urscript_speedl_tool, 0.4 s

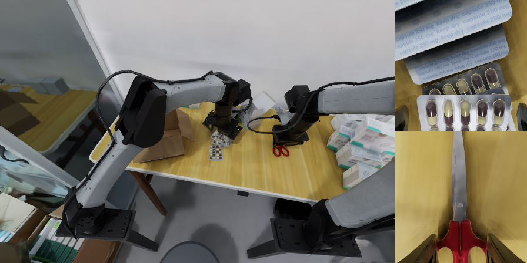R 306 510 368, 1 98 18, 100 -1 2, 42. L 84 507 415, 6 100 8, 80 0 -60, 92. Camera 531, -2 76 65, 100 3 0

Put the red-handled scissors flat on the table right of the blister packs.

speedl(in_tool([0.002, 0.000, 0.011, 0.00, 0.00, 0.00]), a=5) # right
rq_move(255) # right
speedl(in_tool([0.000, 0.000, 0.000, 0.00, 0.00, 0.00]), a=5) # left
rq_move(17) # left
